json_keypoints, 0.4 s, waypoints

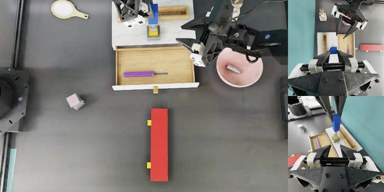R 179 -83 124, 36 81 -46, 92 -40 1, 33. L 215 7 180, 3 -50 -87, -100 -6 0, 25. Camera -164 -9 804, 23 4 -97, 3 -100 -4
{"right": {"points": [135.7, -180.2, 179.2, 154.4, -71.9, 124.1, 203.3, -93.3, 124.5]}, "left": {"points": [211.7, 67.1, 283.4, 192.7, 5.7, 179.5, 238.1, 8.4, 179.6]}}

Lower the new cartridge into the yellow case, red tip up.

{"right": {"points": [135.7, -180.2, 179.1, 154.2, -71.8, 124.0, 203.4, -93.3, 124.4]}, "left": {"points": [211.4, 66.9, 270.2, 197.3, 5.9, 166.3, 232.2, 7.9, 166.3]}}
